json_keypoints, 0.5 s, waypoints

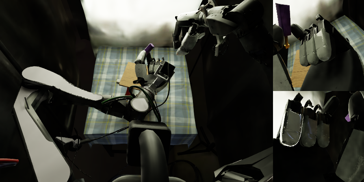R 433 -110 294, -26 72 -64, -96 -15 23, 20, tips 45 95 66, 46 49 72, 24 75 6, 38 73 -9, 50 73 -26. L 433 3 267, 83 55 13, 50 -60 -63, 14, tips 39 -92 70, 39 -50 72, 23 -73 11, 38 -73 -4, 48 -73 -18. Camera -12 25 755, 50 1 -86, 3 -100 1
{"right": {"points": [464.6, -197.3, 370.6, 452.1, -107.4, 289.5, 413.5, -113.5, 298.7], "thumb": [44.7, 95.3, 66.3], "index": [45.7, 49.1, 71.5], "middle": [23.9, 75.5, 5.6], "ring": [38.2, 72.9, -8.8], "little": [49.7, 72.7, -26.0]}, "left": {"points": [334.1, -62.2, 250.6, 441.8, -6.8, 255.8, 424.9, 13.6, 277.2], "thumb": [38.8, -91.8, 70.0], "index": [38.9, -50.4, 72.1], "middle": [22.9, -72.7, 11.2], "ring": [38.2, -72.6, -3.5], "little": [47.6, -73.1, -18.3]}}

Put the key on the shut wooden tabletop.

{"right": {"points": [460.4, -94.6, 435.2, 461.0, -27.9, 332.9, 421.8, -51.2, 327.7], "thumb": [44.7, 94.9, 66.2], "index": [45.7, 49.6, 71.4]}, "left": {"points": [334.1, -62.4, 251.0, 438.3, -2.8, 260.9, 428.4, 9.2, 273.5], "thumb": [38.8, -91.9, 70.0], "middle": [23.0, -72.7, 11.3]}}
